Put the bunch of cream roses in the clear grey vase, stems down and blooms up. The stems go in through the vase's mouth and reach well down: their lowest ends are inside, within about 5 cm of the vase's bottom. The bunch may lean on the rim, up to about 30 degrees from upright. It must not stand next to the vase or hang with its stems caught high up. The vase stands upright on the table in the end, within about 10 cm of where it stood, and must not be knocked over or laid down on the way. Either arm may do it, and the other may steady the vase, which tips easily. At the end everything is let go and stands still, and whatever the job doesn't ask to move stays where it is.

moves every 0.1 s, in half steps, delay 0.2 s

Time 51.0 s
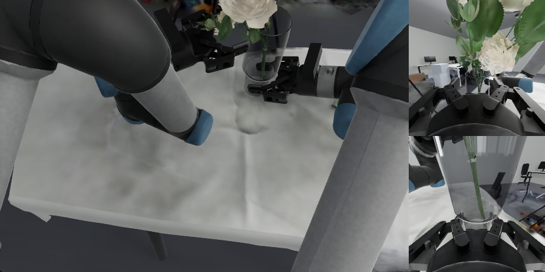C558 R531691410411531533534500594067 L520643403591495541541503409085

hold
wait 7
R511498496 L495500497
R523496491 L489502494
R534494487 L482502493
R542490484 L478504490498500502500
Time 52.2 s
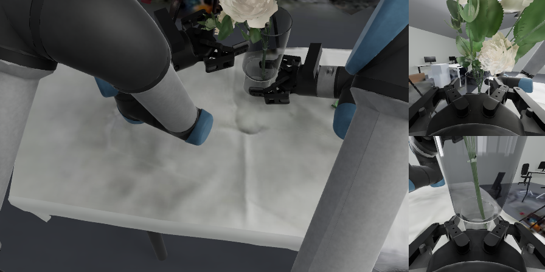C558 R532691410411531532534500594085 L520643403591494541541504409085

R544486483 L476506491
R542484484 L477506488
R538482484 L478506490
R536482485 L480506490
R532484486 L482504491
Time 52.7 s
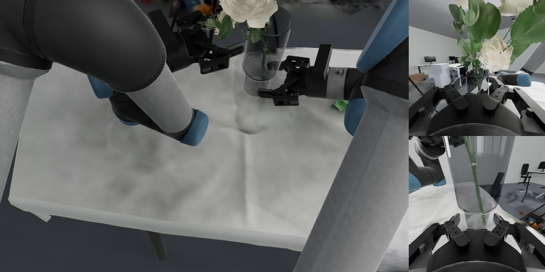C558 R537690408411531532534500594085 L517643402591495541541504409085

R530484488 L482504491
R522488489 L486504493
R521488492 L489504494
R519488492 L489504494
R519486492 L489504494
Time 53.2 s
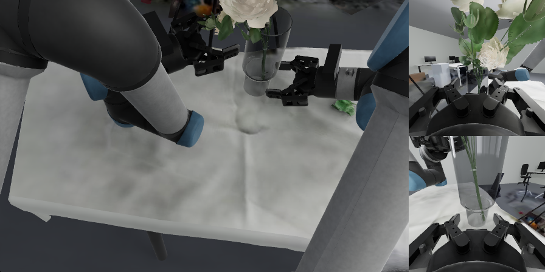C558 R541688406411531532534500594085 L515643401591495541541503409085

R517486493 L489504494
R517486493 L491504496
R515488493 L491504496
R513488493 L491504496
R513490493 L493504495
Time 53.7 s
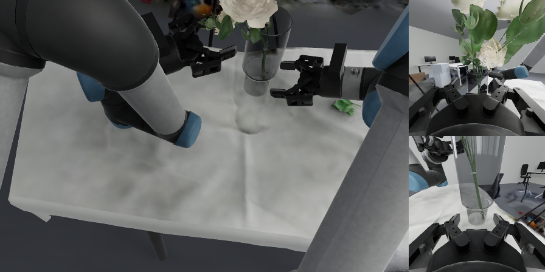C558 R544687406411531532534500594085 L514644400591495541541504409085

R511490494 L493504495498500502500
R511490494 L493504497
R511492494 L493504497
R509492494 L493504497
R509492494 L495504497
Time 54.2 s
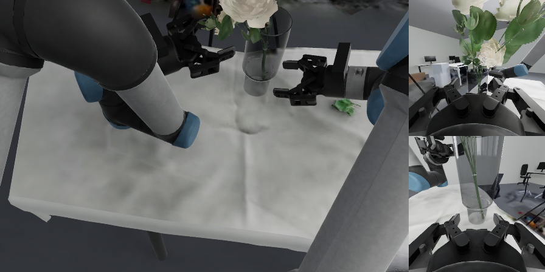C558 R545686405411531532534500594085 L513644400591496541541504409085

R509492494 L495504497
R509492494 L495504497
R509492494 L495504497
R509492496 L493504497
R507492496 L495502497
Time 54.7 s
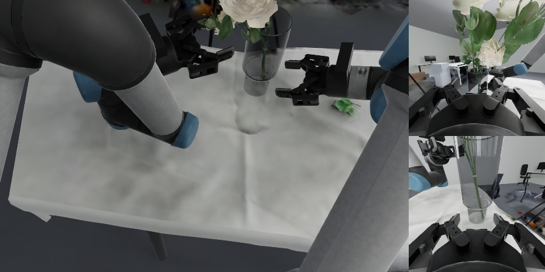C558 R546685405411531532534500594085 L512644400591496541541504409085

R507492496 L496502499
R507492496 L496500499
R507494496
R505494497
R505496497
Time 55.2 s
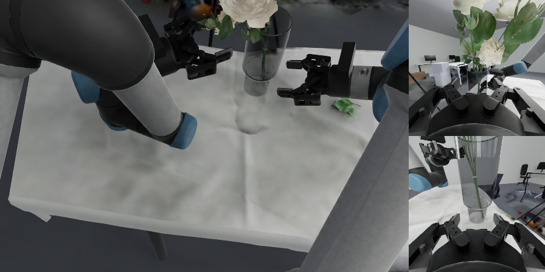C558 R547684404411531532534500594085 L511644399591497541541503409085

R504496497
R504496499
R502496500
hold
hold
hold
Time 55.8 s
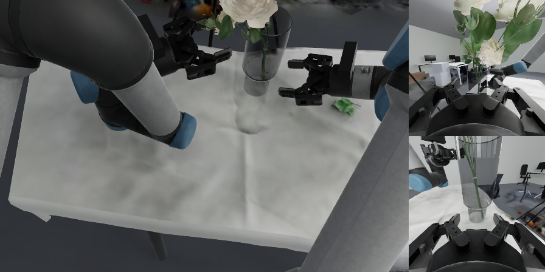C558 R548684404411531533534500594085 L511644399591497541541503409085

hold
hold
hold
hold
hold
